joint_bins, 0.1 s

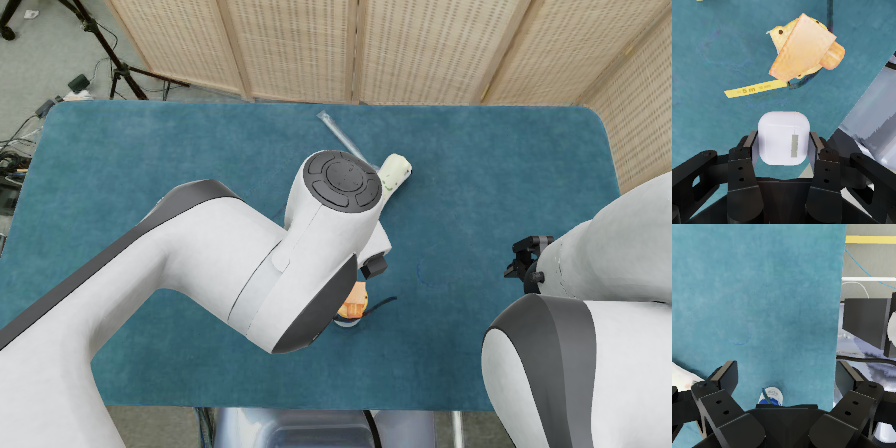R joints -1 -42 0 -154 -1 113 44, 329 -256 317, 1 -2 -100, -100 -1 -1, 85. L joints -2 -12 -31 -140 -1 119 -14, 358 35 233, -9 17 -98, -89 -46 0, 42. Camera 228 -19 855, 37 1 -93, 3 -100 0

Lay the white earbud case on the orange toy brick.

128 128 128 128 128 128 128 255 126 136 124 138 131 124 120 7
